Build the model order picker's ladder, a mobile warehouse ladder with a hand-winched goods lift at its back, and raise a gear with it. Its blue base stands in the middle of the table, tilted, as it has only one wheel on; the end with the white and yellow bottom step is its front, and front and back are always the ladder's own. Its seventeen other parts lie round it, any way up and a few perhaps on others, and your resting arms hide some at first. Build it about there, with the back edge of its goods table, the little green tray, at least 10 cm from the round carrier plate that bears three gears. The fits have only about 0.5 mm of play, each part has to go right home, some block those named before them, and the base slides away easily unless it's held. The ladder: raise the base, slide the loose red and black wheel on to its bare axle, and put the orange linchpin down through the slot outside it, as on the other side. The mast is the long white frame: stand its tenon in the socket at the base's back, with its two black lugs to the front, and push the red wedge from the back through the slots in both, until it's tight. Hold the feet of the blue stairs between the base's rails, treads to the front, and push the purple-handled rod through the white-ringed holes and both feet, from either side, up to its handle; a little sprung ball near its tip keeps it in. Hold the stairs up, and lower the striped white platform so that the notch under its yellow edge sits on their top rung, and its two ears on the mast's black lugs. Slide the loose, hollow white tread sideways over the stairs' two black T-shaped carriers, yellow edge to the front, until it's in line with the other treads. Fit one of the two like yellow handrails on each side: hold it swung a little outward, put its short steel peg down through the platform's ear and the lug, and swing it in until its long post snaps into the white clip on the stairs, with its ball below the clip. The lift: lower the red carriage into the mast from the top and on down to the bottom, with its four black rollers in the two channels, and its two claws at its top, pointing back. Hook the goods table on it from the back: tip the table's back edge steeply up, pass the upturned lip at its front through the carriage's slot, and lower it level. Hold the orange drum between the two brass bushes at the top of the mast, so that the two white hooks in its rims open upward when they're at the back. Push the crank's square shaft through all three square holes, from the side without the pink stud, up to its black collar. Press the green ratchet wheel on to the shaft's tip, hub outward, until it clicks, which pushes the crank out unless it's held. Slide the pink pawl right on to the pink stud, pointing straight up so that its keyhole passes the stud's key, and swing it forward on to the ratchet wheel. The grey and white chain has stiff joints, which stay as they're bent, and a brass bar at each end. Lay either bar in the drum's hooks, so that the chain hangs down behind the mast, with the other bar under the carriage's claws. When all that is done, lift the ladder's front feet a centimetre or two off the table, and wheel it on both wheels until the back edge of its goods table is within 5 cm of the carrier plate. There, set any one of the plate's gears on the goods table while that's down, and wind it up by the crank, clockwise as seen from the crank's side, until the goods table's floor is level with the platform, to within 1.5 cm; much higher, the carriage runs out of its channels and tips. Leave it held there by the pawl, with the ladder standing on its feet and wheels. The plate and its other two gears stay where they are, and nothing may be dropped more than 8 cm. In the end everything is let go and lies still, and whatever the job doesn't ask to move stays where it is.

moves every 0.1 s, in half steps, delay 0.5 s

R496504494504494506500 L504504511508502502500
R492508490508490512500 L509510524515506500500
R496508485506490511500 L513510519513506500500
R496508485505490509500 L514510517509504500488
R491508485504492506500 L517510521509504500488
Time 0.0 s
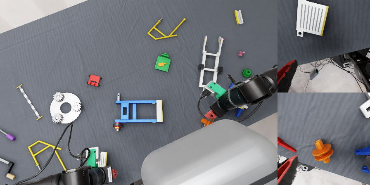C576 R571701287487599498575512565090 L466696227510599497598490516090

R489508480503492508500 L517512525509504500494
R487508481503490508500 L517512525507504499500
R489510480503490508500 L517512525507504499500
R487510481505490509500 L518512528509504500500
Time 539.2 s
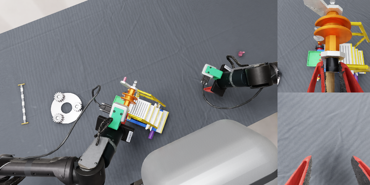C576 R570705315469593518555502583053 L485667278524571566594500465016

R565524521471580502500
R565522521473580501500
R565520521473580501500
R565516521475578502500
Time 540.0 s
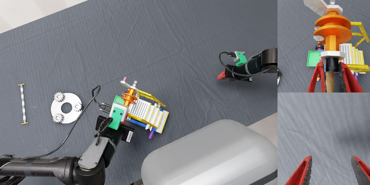C576 R592715321477597505594524476053 L485667278524571566594500465016

R562506519484566501500
R558506518486562502500
R558504518487558500500
R554502516489554499500
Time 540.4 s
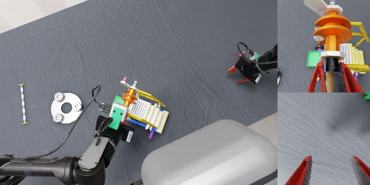C576 R602717326476597502566518427053 L485667278524571566594500465016

R550502516491550500500
R545502512493542501500
R542500510493536501500
R535500510493532501500
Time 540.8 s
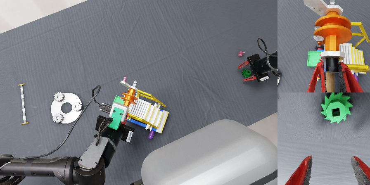C576 R613718329476597502527509404053 L485667278524571566594500465016

R531500510496526500500
R523500506498518499500
R517500501500510500500
R511502501
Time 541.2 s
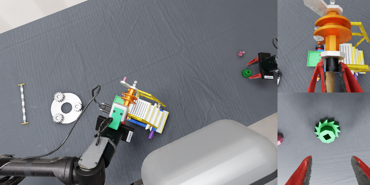C576 R620718331476597504497503400053 L485667278524571566594500465016

R509502500
R506500501
R504500500
R506500501
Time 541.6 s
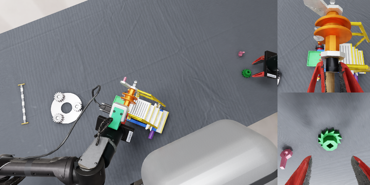C576 R624717333476597506484502401053 L485667278524571566594500465016

R504500500
hold
hold
hold
R497510501500502500500
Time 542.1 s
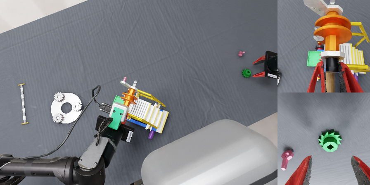C576 R624717333476597506483502401053 L485667278524571566594500465016

R496518500
R496520500
R493520501497500501500
R492518503
R493516501
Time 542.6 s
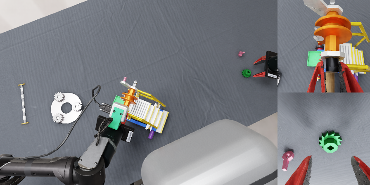C576 R625718333476597506482502402053 L485667278524571566594500465016

R491514500
R495510502
R495510502
R495510502
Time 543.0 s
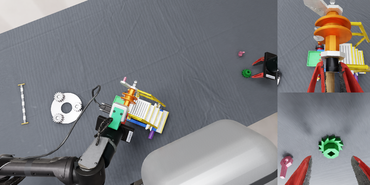C576 R625721333476597506481501402053 L485667278524571566594500465016

R496510500
R496510500
R496510500
R495508502
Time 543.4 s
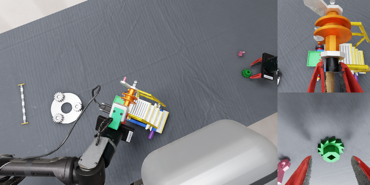C576 R624723333476597505481501402053 L485667278524571566594500465016

R495508502
R495508502
R496508500
R496508500
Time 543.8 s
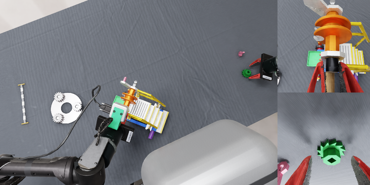C576 R623725333476597505481501402053 L485667278524571566594500465016

R496508500
R495508502
R495508502
R495508502
